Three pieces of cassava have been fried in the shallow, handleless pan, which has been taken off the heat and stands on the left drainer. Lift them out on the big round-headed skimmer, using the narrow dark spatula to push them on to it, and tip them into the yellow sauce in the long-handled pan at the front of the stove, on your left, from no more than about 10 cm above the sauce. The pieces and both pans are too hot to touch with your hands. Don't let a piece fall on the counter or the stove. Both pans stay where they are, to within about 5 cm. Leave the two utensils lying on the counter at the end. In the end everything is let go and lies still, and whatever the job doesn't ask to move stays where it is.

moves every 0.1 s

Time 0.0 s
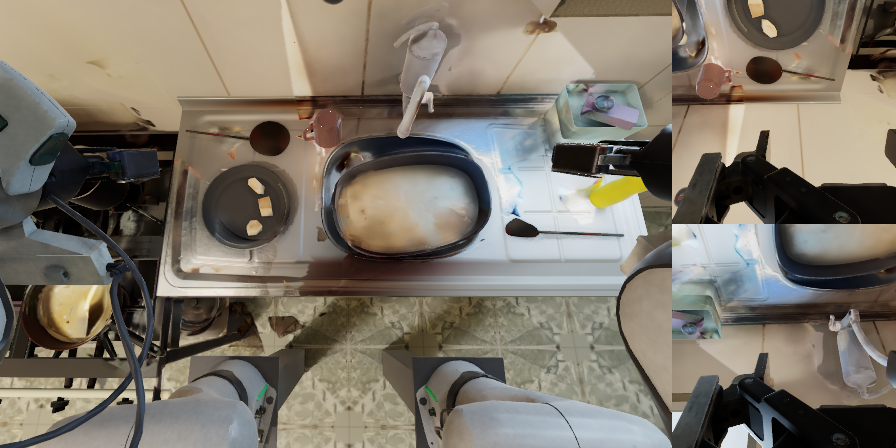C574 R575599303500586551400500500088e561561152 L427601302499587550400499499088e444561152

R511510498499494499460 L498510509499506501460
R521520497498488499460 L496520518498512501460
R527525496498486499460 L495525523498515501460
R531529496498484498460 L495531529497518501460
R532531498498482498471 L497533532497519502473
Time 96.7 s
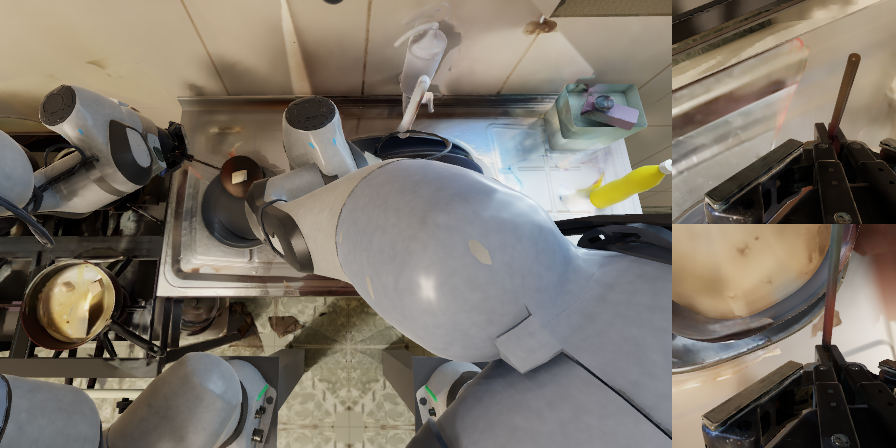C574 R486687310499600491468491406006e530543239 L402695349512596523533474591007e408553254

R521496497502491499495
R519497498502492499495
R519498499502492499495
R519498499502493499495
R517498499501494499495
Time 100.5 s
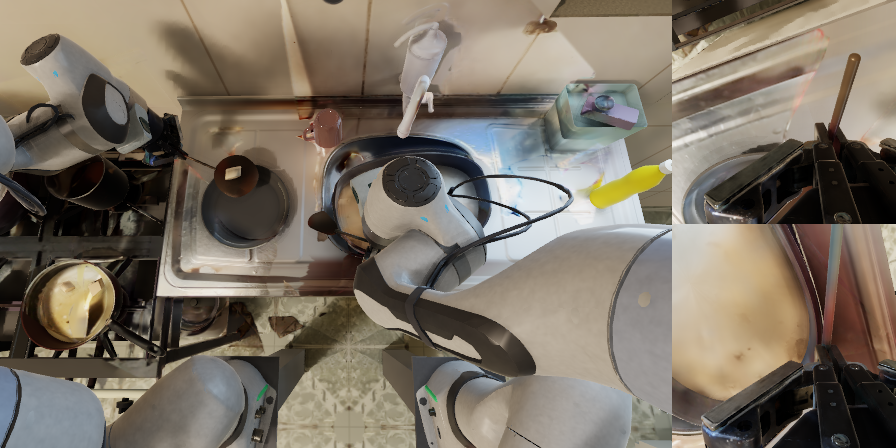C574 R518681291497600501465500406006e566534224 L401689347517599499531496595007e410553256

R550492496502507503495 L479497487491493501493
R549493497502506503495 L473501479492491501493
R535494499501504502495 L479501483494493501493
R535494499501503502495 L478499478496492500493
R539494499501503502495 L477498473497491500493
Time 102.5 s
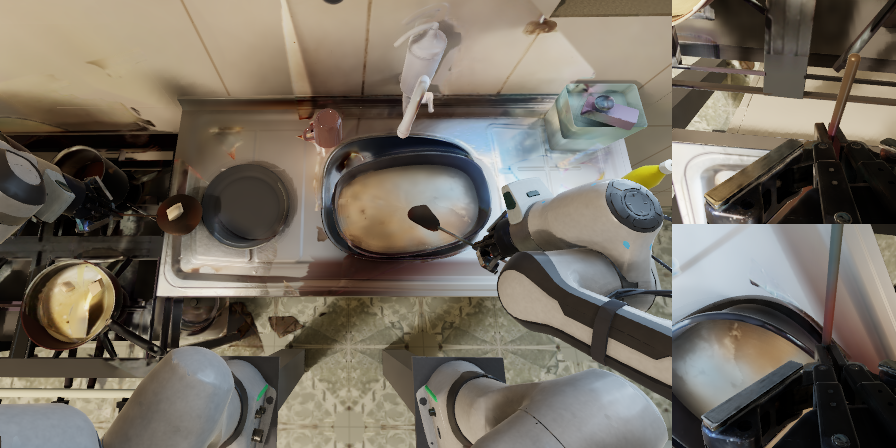C574 R572682290487599506451499413006e589539201 L365693309519598497490505599007e404547241

R551501509501503499495 L481493471501491500493
R558503510501503499495 L477493467501490500493
R549503508500503498495 L483493474501492500493
R551504509500503498495 L481493472502492501493
R553505511499503498495 L480493471502491501493
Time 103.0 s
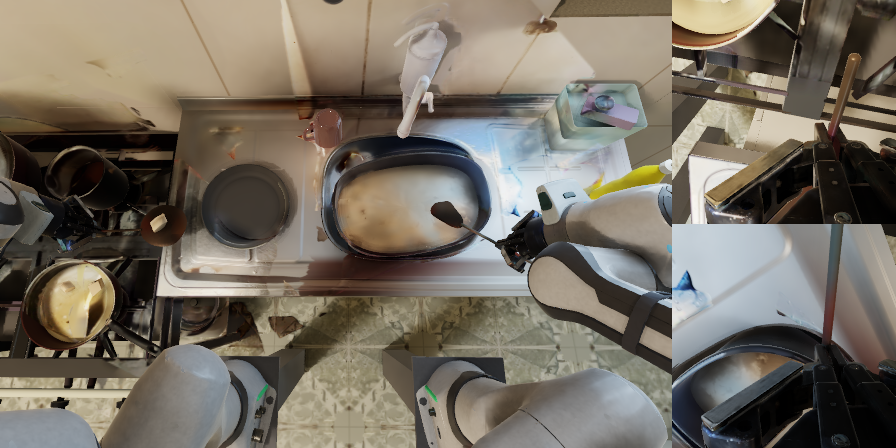C574 R584683291484598509450500414006e592541199 L358693299520598499480505598007e403547238

R560506512499503498495 L477493467501490501493
R552505510498503497495 L483493474501492500493
R555505510498503496495e503498523 L482493473501492500493
R558505510498503496495e504499523 L480493473501491500493
R564505510499503496495 L477493468501490500493
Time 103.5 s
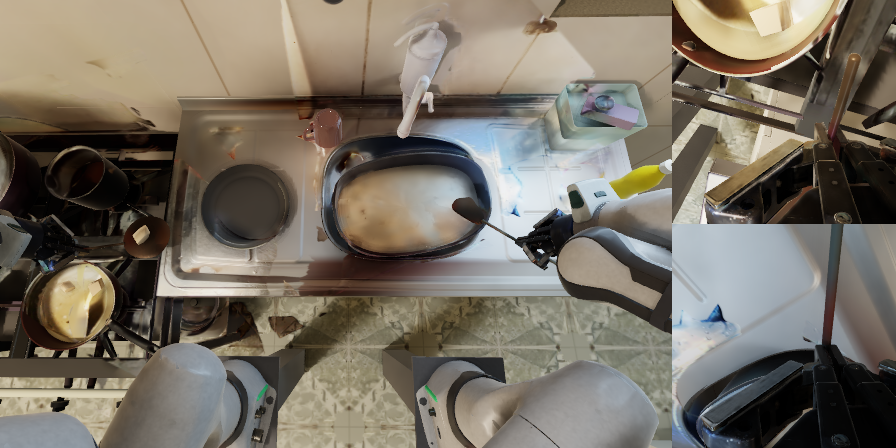C574 R598686293481597511448499415006e597543203 L348693287519598501469505595007e401546234

R555502509499502496495 L483493476501492500493
R557501509499503496495 L481493474502492500493
R558500510499503497495 L480493474502491500493
R564500510499503497495 L476494470502490500493
R554497509499503497495 L481493477501492501493
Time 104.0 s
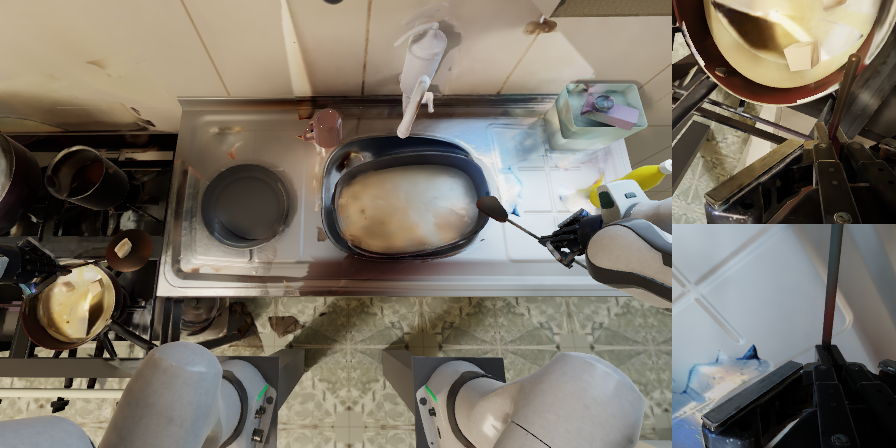C574 R611689295481597512446500416006e602545206 L341694277519598503459505591007e400546231

R553499511499503498495 L478494476501492501493
R553502512 L476495476501491500493
R557506514500503501495 L472497473502490500493
R557514516e538528504 L468499469502489500493
R554521518 L467503468502489500493e488507496
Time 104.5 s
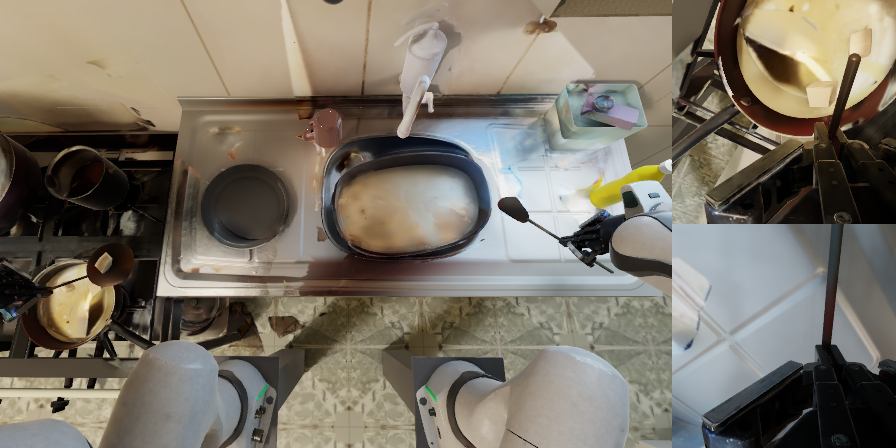C574 R627694296482598511444499417006e609549211 L332693264517598505448505585007e398547227

R552528519 L466506468502489499493e484510498
R541520517 L466510470501490499493
R534509515 L465512472501490499493
R529497513 L465512473501490498493
R529490510501501496495 L464512472502490498493
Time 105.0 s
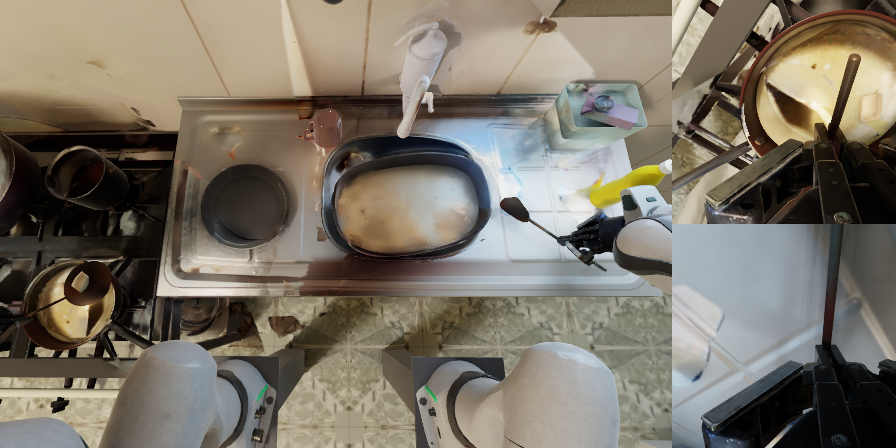C574 R631703298477597512444497418006e620558212 L322696251516598507438504578007e394549225

R530487507500501495495 L464512470502490498493
R530487506500501494495 L464511469502490498493
R526488505500501495495 L465511469502490498493
R517490503499501497495 L465510469502490498493
R507493501 L467510472502491498493
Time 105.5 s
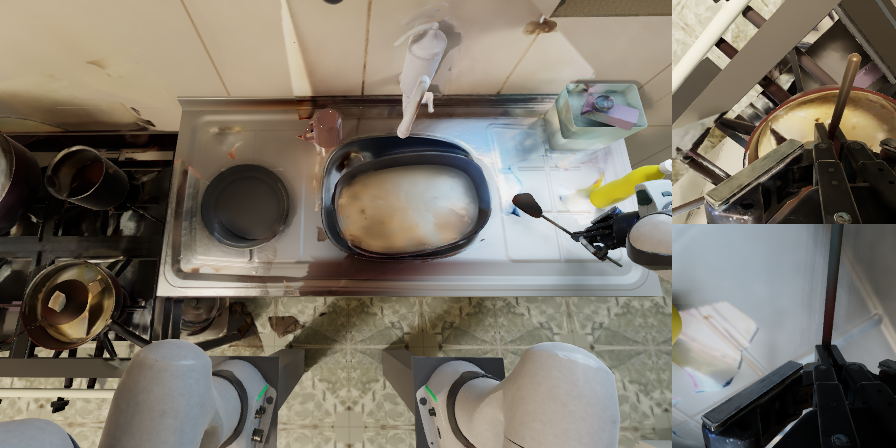C574 R638701300481597513443500418006e620559212 L311700237515598510428504569007e387554221

R501496499 L466510472502491498493
R498498497 L465510471502490498493
R498499496 L473508481502493498493
R498500496 L475507483502494498493
R498500496 L477506485502494498493
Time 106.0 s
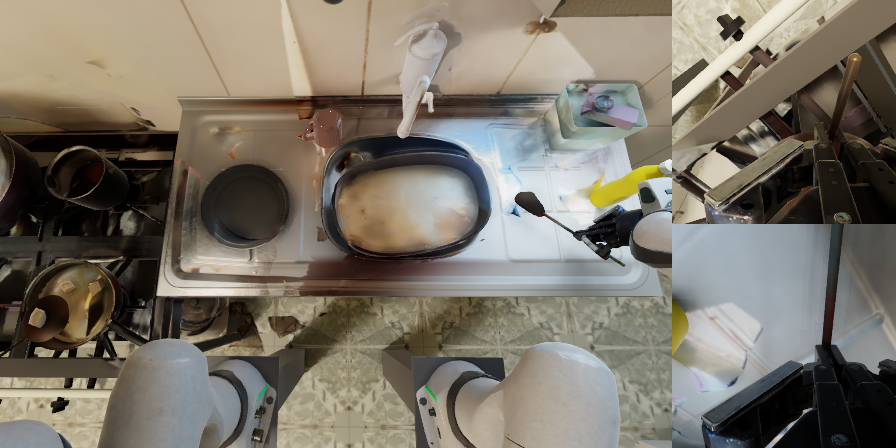C574 R639700301481597513443499418006e620558212 L301703224514598512420504560007e381560217

R497500497 L480505488502495498493
R498500498 L482504490502495498493
L490496497498497505493
L497488504494498511493
L504480510490499517493
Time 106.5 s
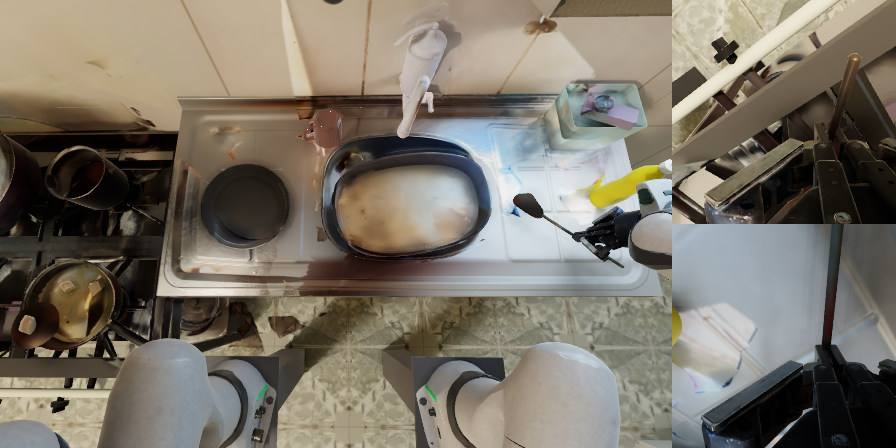C574 R638700300481597512443499418006e620558212 L295704220507599510418500557007e380561217

L515473512487499519493
L522467512486499520493
L526463510486499520493
L526463508486499521493
L525464507487500521493
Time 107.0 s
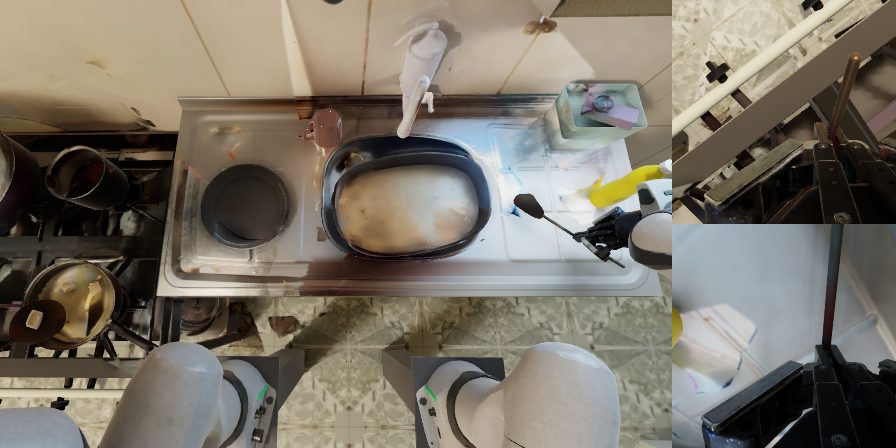C574 R638700300481598512443499418006e619558212 L298697224483598494419490558007e389553226

L523467508488500520493
L520471509491500517493
L516475509493500514493
L511482508495500510493
L507485505496500508493
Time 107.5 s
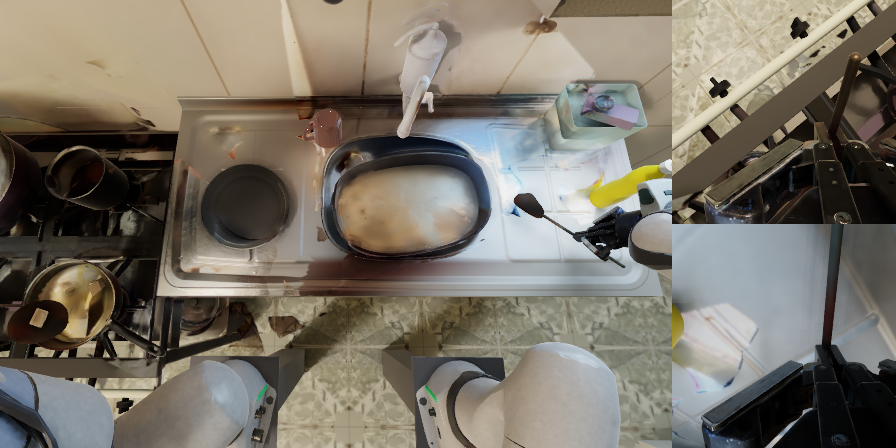C574 R638700300482598512443499418006e619558212 L304689226463591482423481560007e402548240

L503488502496500508493
L501488500495500509493
L501489501494500510493
L501489503494500510493
L500490503494499509493
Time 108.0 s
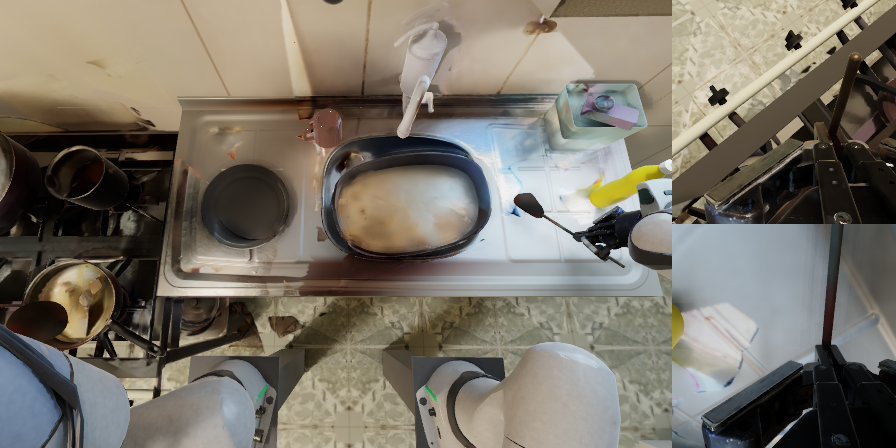C574 R638700300482598512443499418006e619558212 L307685227455586478425477562007e408550249

L498492502496499506493
L495493500497499505493
L494493499499499504493
L494492498500499504493
L494492499500498503493
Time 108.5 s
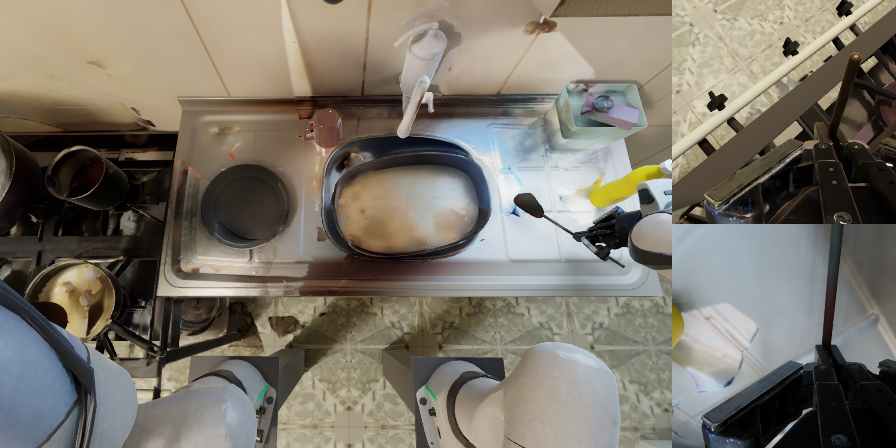C574 R638700300482598512443499418006e619558212 L307684227452584475426476563007e410551254

L496494500
L499497502
L500500502
hold
L501502499
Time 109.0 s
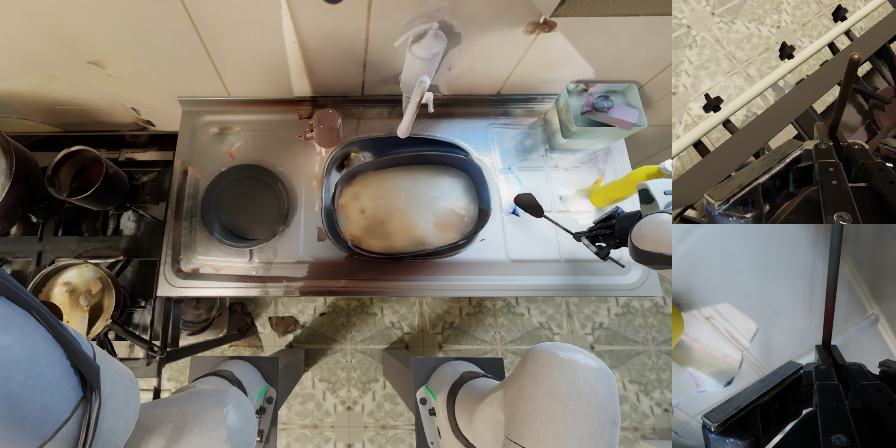C574 R638700300482598512443499418006e619558212 L306683228451583475426475562007e411552255

L500501498
hold
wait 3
R500505501 L500499510501506495493
R500511501 L500499520501511490493
R500516501 L501498529502516485493
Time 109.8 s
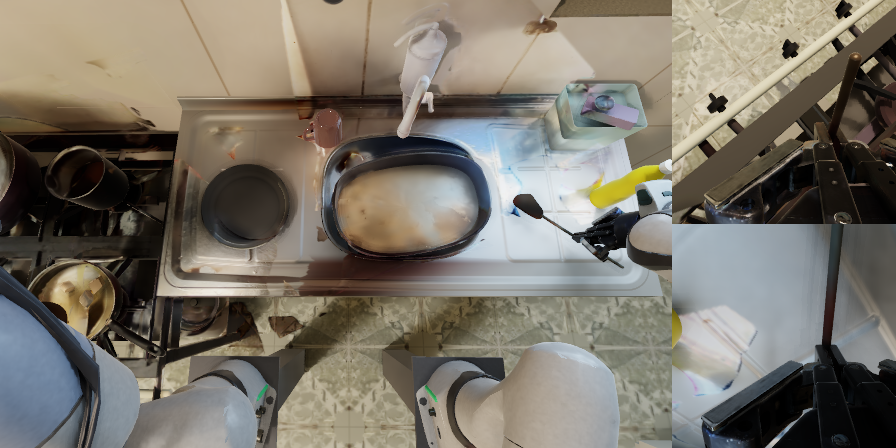C574 R638701300482598512443499418006e620558213 L307685229454585474427479565007e410551254

R500519501 L499494537504519483493
R500517503 L496488538506521482493
R500514504 L495482537506521483493
R501510505 L495479535506522483493
R503508505 L495479534505521484493
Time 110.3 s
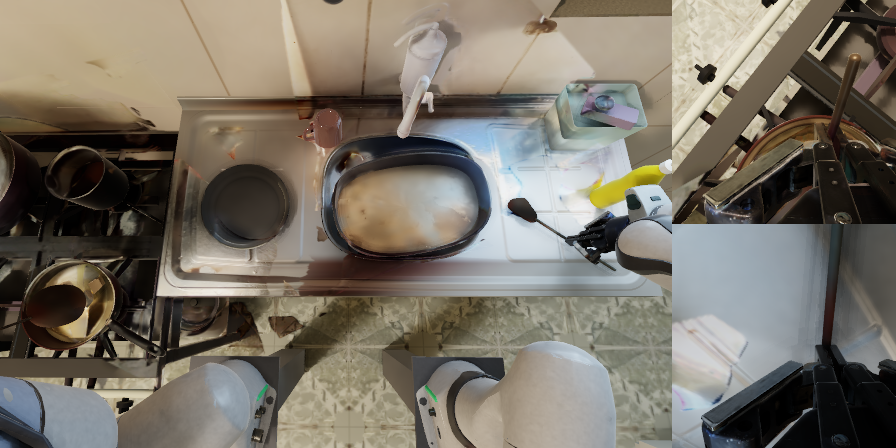C574 R637706299482598511443499418006e621560215 L308687242470595487440492579007e406546239

R504505505 L504482538504519486493
R504504505 L512487543503516488493
R504503505 L516490541502513491493
R504503505502499500520 L521492540502510493493
R504503505501499500520 L524491538502508494493
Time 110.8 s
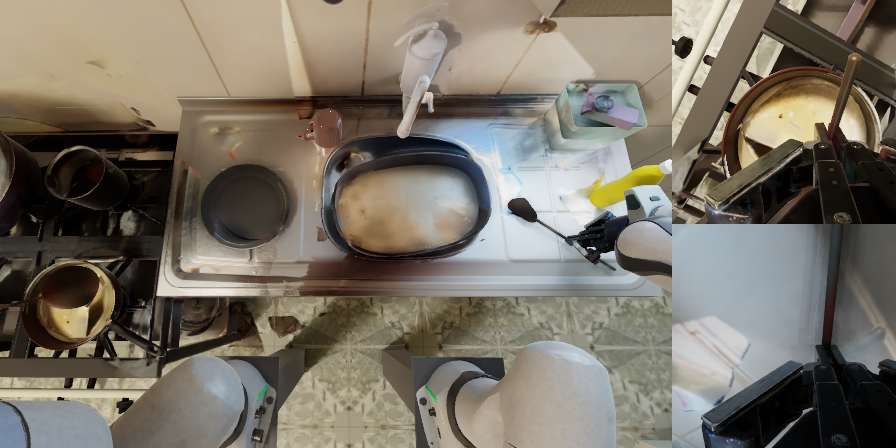C574 R638706299482598512443499418006e622560215 L312686255481598493452497588007e406544235

R502503504501500501520 L528490537502507495493
R501502502501500501508 L521488528502505496493
L524488530502504496493
L527488531502504496493
R500499498 L532489535502504496493
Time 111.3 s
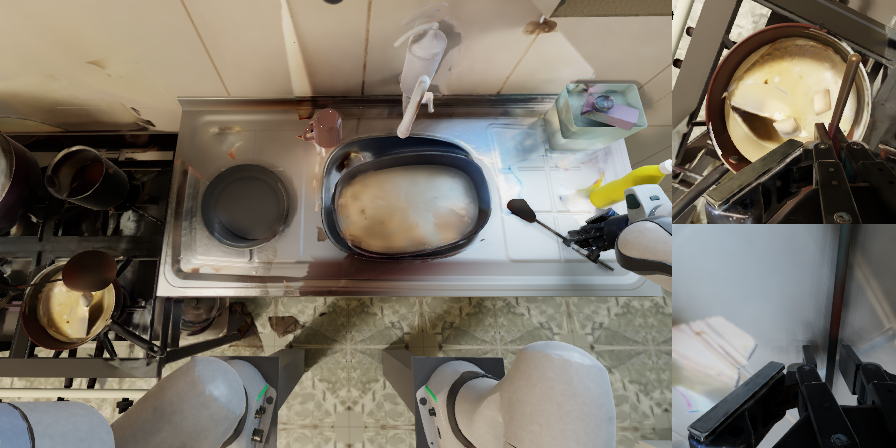C574 R638707301481597513443500418025e624563214 L321687267487599494458500591007e408544237

R500498497 L526489528502503497493
R502489496 L528489529502503496493
R504479495 L530489530502503496493
R505470493 L534489534503503495493
R504473492 L527488527503502497493
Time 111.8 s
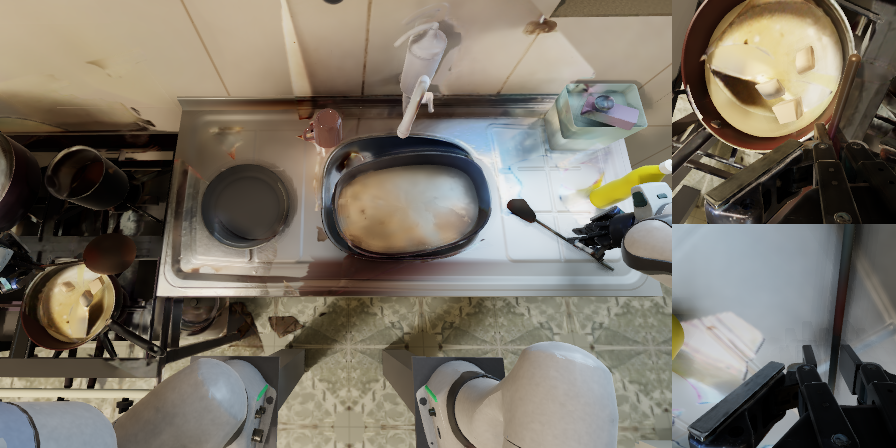C574 R640704302481597515442501418025e623562212 L331687279492600496462501592007e411544239

R501471487498499499528 L528488528502503497493
R498470483497499500528 L529489528502503497493
R494467479497499500526 L534489533502503496493
R492473479496499500514 L527488526502502496493
R491474476496499499500 L528488528502503496493
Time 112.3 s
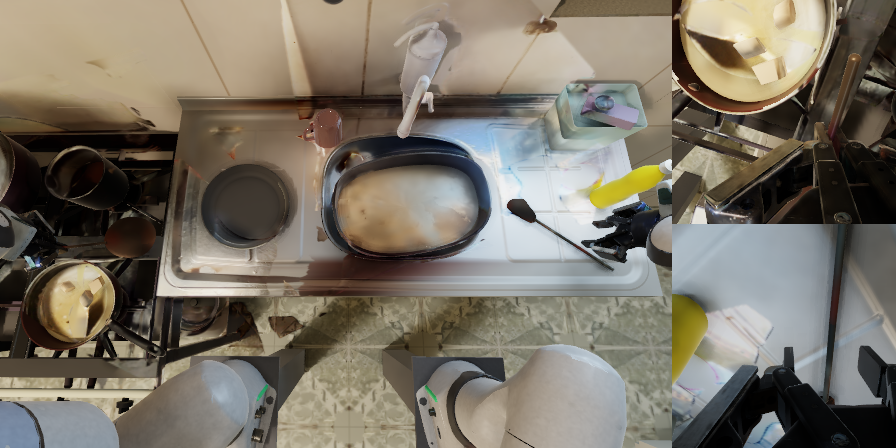C574 R642695300481597517442503419053e619558206 L340688288495600497465501594007e413543241

R489474475496498500500 L527488530502503496493
R488472475496498500500e467473488 L530488535502503496493
R489478477496498500500 L522487528502503497493
R490478477496499500500 L523487531501503497493
R488478477496499501500 L523488532501503496493
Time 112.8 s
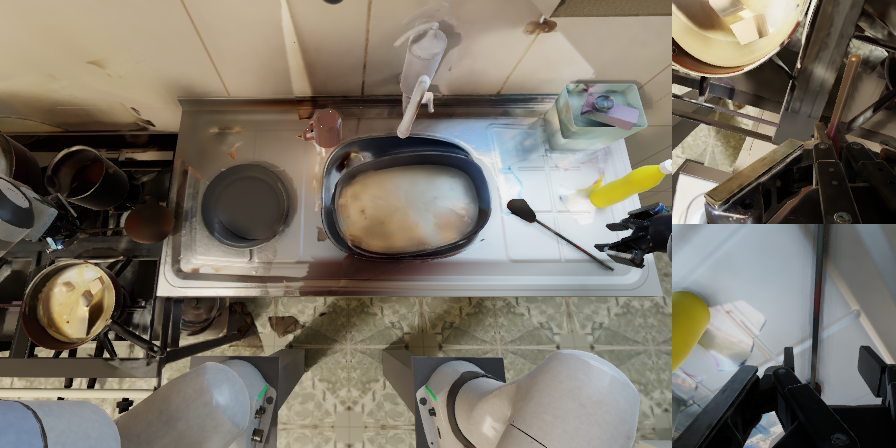C574 R643686296482597516442503419053e613553201 L350688298500600498469502595007e415543243

R487475476496499501500 L527489537502503496493
R488482478495499500500 L520490531502502497493
R488491481495499500500 L521491532501503497493
R486500484495498501500 L522493534501503496493
R485504487495498501500 L525494539501503495493
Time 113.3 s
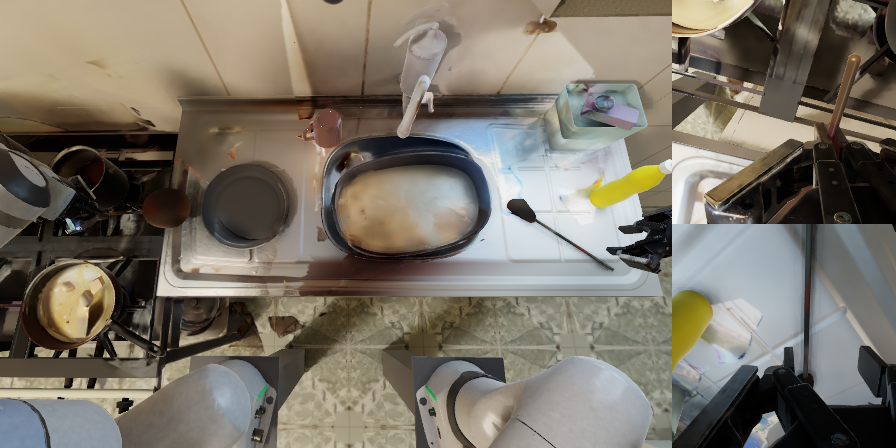C574 R643679293483597517442504419053e607550196 L360687308504600499472502596007e417543244

R485504489496498502500 L518495533501502497493
R486503490496499501500 L519497534501503497493
R490502490496499501500 L521498536501503496493
R495501492496500500500 L525498540501503495493
R499501494 L518497534500503496493
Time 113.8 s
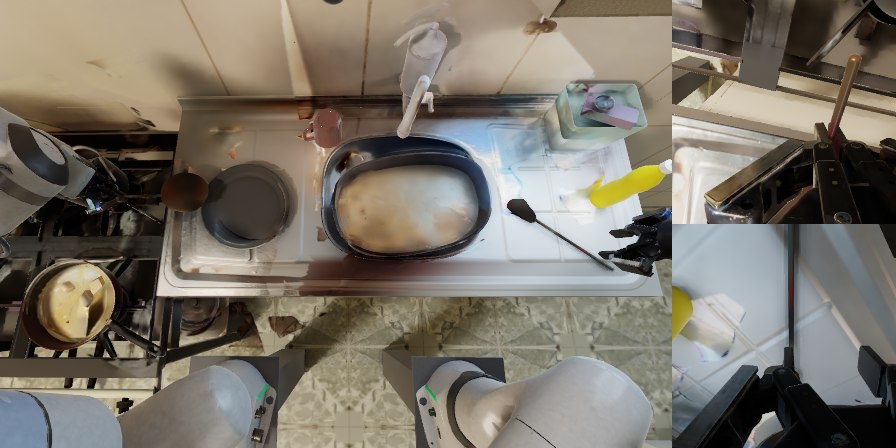C574 R639680291481597513443500418053e605548198 L371687320509600500477502597007e418545248

R502500497 L519498536500503496493
L521498537501503496493
R501500502 L525498542501503496493
R500500503 L519497534501502497493
R500500503 L520497535501502496493
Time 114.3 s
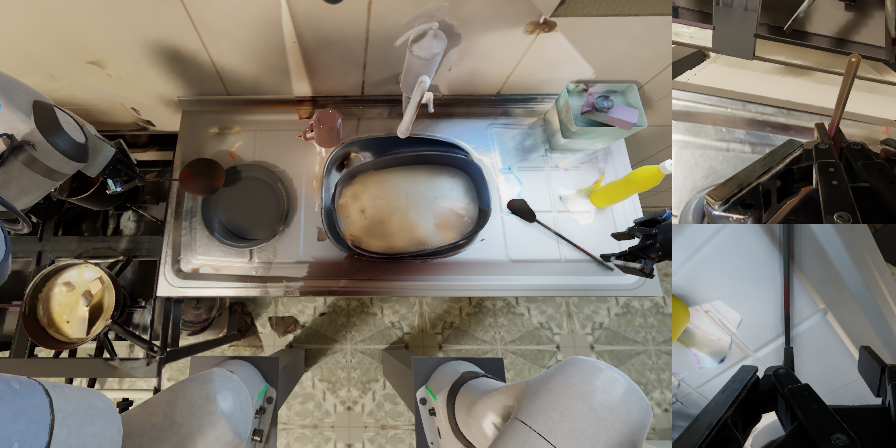C574 R640680289482598511443499418053e603546200 L379688330513599500480503598007e418547252

R500500503 L522497537501503496493
R500500503 L525497541501503495493
R500500503 L519497534501503496493
R500500503 L521500535501503497493
R500500503 L524502535500503498493
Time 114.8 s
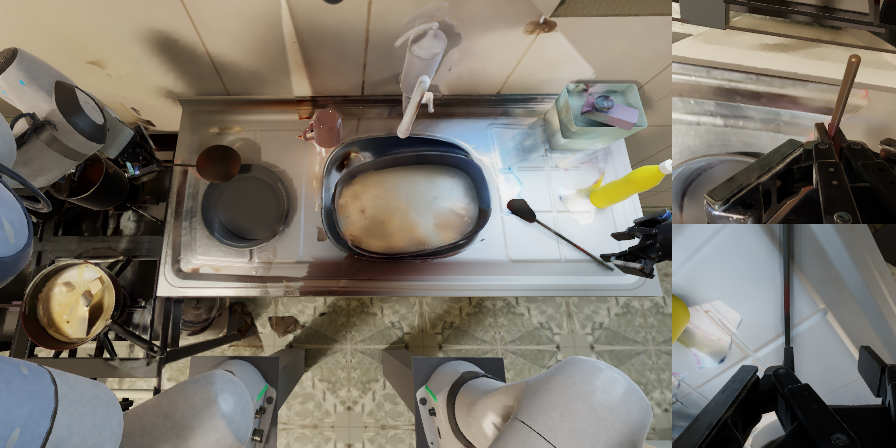C574 R640680289482598511443499418053e603546200 L389689341517599500485503599007e418550258

R500500503 L529504537500503498493
R500500503 L523502531500502498493
R499500503 L524503531500503498493
R499500503 L524505531500503499493
R499500503 L528506534501503499493
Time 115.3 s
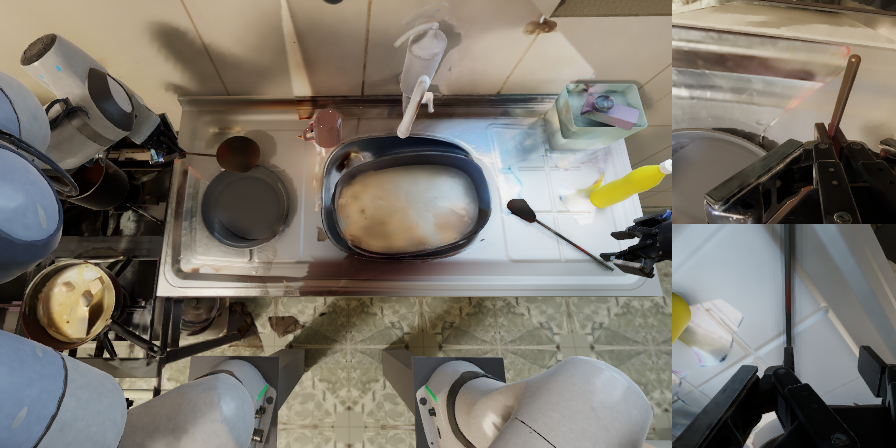C574 R640680290482598512442499418053e604547199 L400692350518598499488503599007e419554263

L521504529
L523505530501503500493
L523505532501503500493
L524506533501504501493
L520505531501503501493
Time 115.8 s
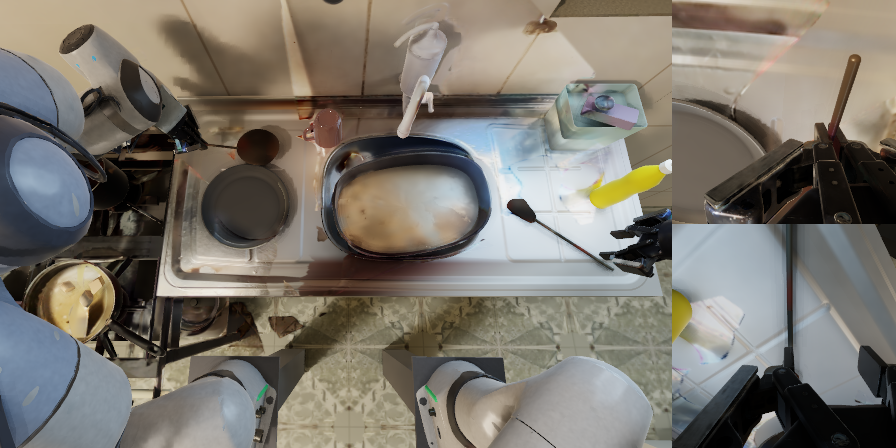C574 R639680291481597513442500418053e605547198 L412696358520598498492503600007e421558269

L511507524
L501509517
L494510513
R501500498 L491511511
R501500498 L491506511
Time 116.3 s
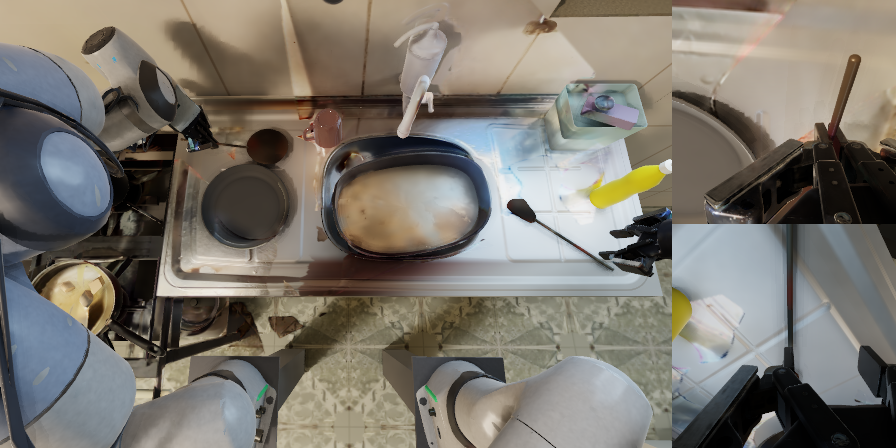C574 R639680291481597513443500418053e605547199 L415701361520598497492504600007e422562272

R502500498 L491505511
R502500498 L491504511
R501500498 L491504511502501502493
L491504511502501502493
L492505511502502502493
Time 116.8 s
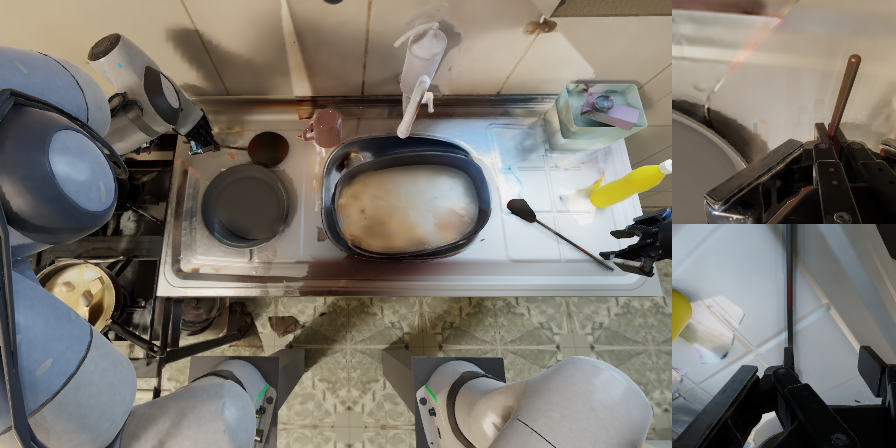C574 R639680291481597513443499418053e605548199 L415705361520598498492504600007e421564274

L492505511502502502493
L492504511502502502493
L492503511502502502493
L492502510501502502493
L492501510501502502493
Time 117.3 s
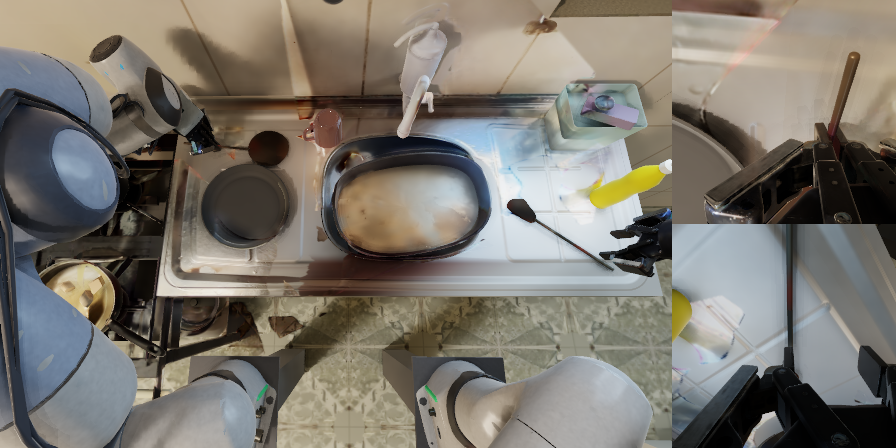C574 R639680291481597513443499418053e605548199 L415706361520598498492504600007e421565275

L492501510501502502493
L492501509501502502493
L494501508
L495500505
L497500503
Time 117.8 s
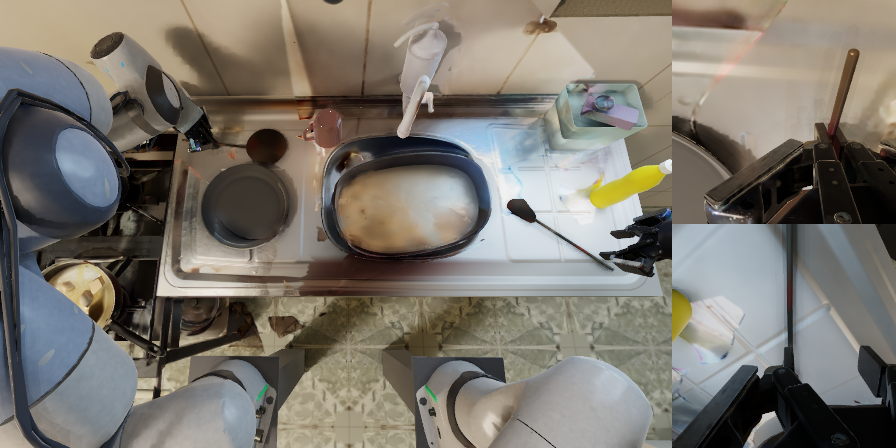C574 R639680291481597513443500418053e605548199 L413706363518598498494503600007e421567276

hold
hold
L501498499
L502498499
L502498499
L502498499
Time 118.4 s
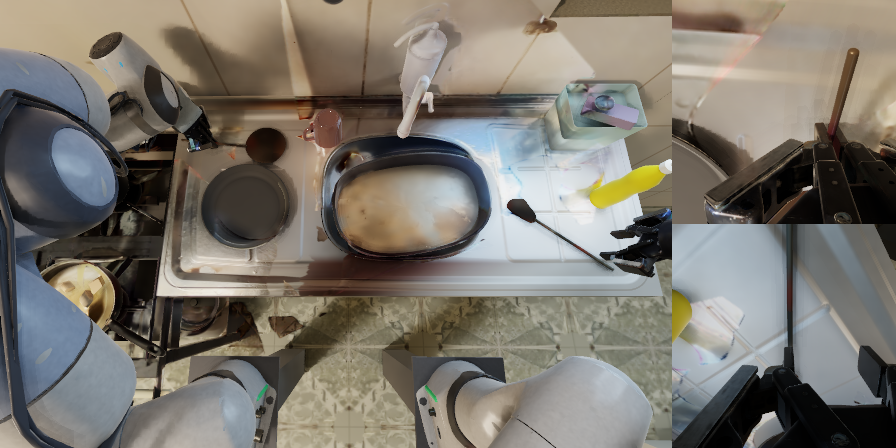C574 R640680290481597513443499418053e605547199 L413706364519598498493503600007e420567276

L501498499
L501498499
L500498498
L500498498
L500498498
L500498498
L500498498500500500514
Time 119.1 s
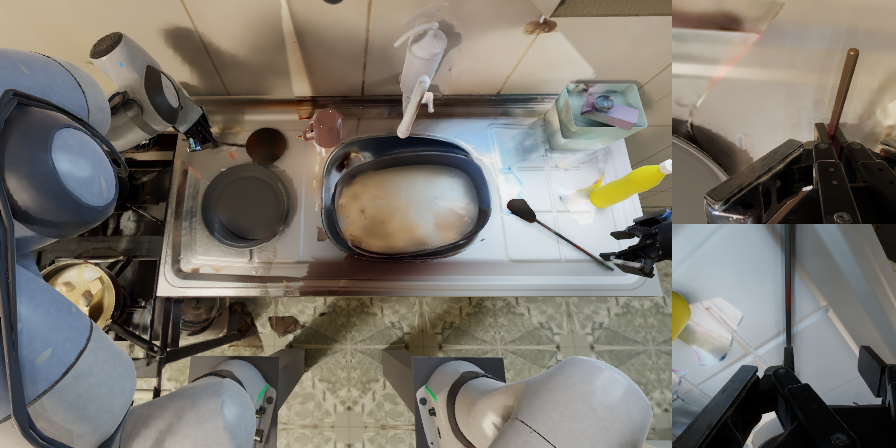C574 R639680290481597512443499418053e604547199 L413706364519598498493503600007e420567276

L501498498500500500514
L501498498500500500514
L500498498500500500505
L500498498
L501498498
L501499498
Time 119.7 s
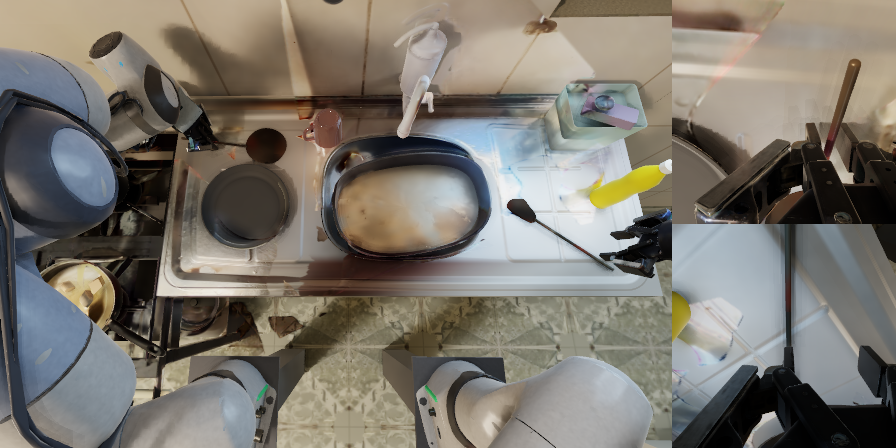C574 R639680290481597512443499418053e604547199 L413706364519598498493503600021e420567276

L501499498
L501500498
L501500498
hold
L499491499
L497483500
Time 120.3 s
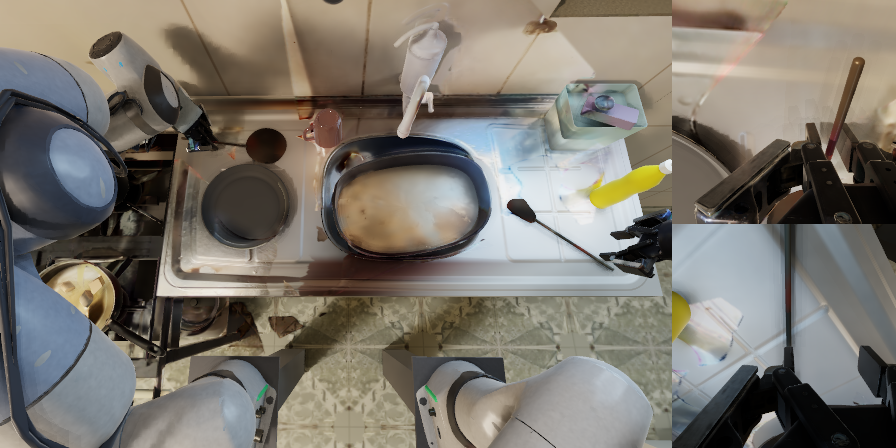C574 R639680290481597512443499418053e604547199 L413706364519598498493503600021e420566275

L495475500
L494470499
L488463493500500500527
L482458486500500500527
L478455481500500500527
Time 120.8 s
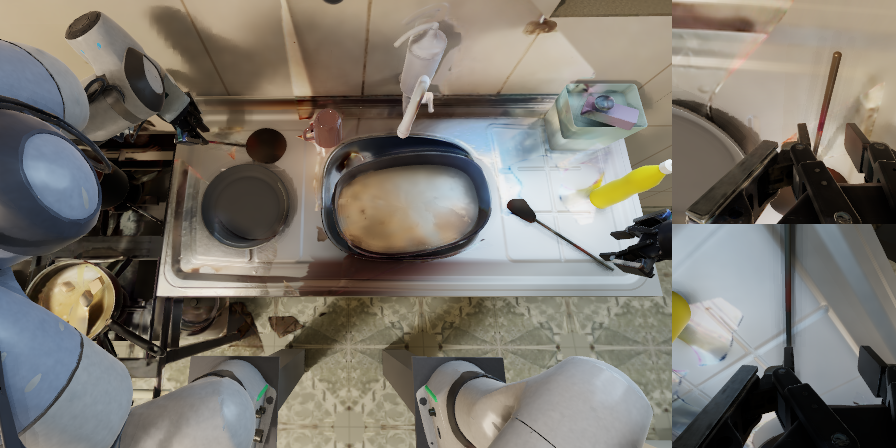C574 R639680290481597512443499418053e604547199 L410693363518598499493502600040e421560270

L475453477500500500514
L475452476
L476453477
L484467484
L491482490
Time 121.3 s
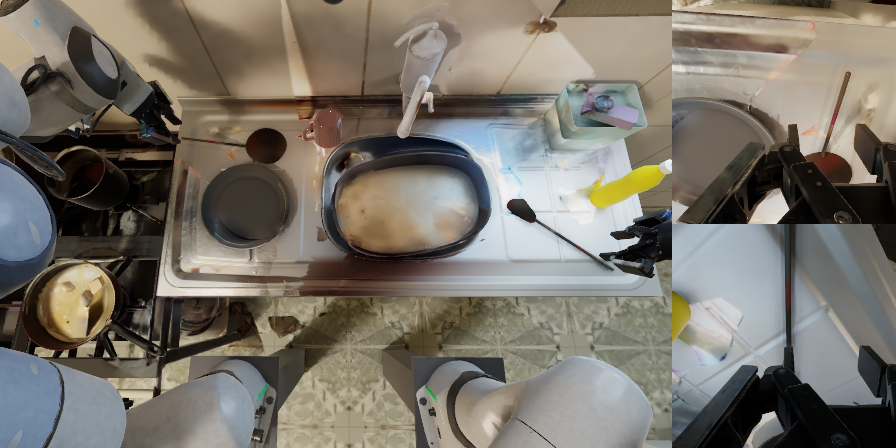C574 R639680290481597512443499418053e604547199 L402677356518598499492503600048e421551260

L497495496
L500503500
L500505502
L499504504
L499503505
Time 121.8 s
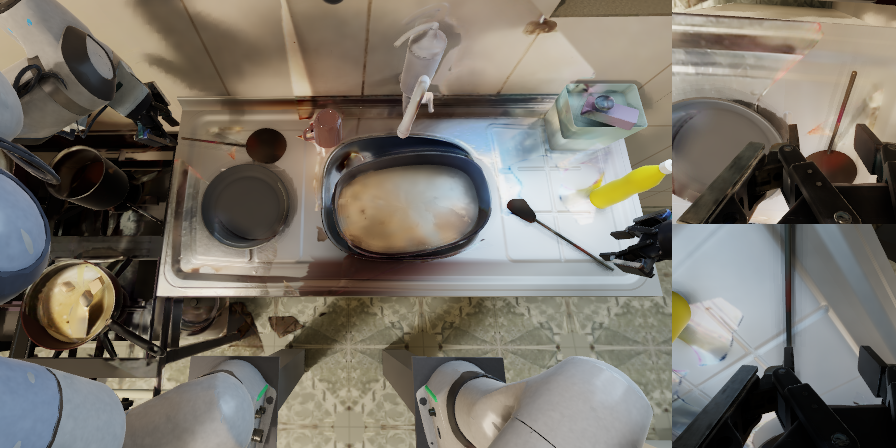C574 R639680290481597512443499418053e604547199 L402676354518598498493503600048e422549258

L499503505
L499503505
L499503505
L499502505
L499501506
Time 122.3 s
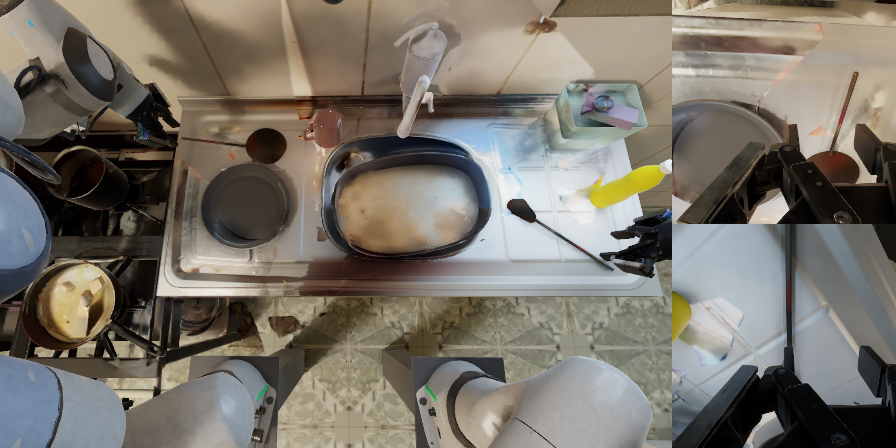C574 R639680290481597512443499418053e604547199 L402676354518598498494503600048e422550258

L499500506
L500499504
L500499502
hold
hold
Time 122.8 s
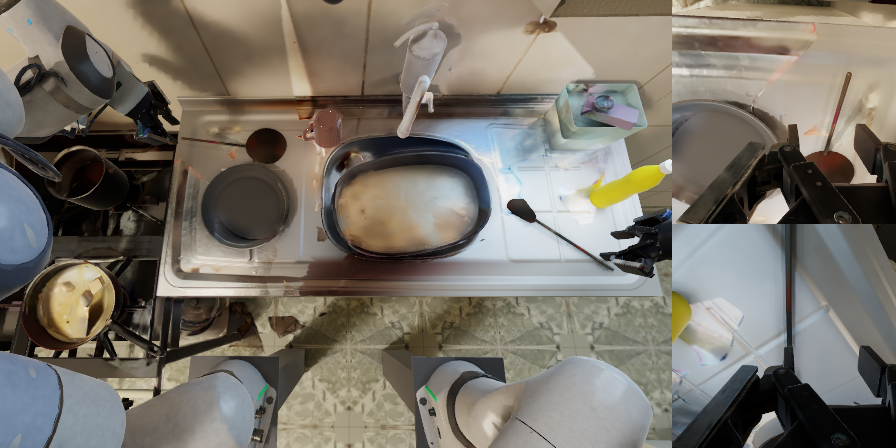C574 R639680290481597512443499418053e604547199 L401676355518598499493502600048e421550259

hold
hold
hold
hold
hold
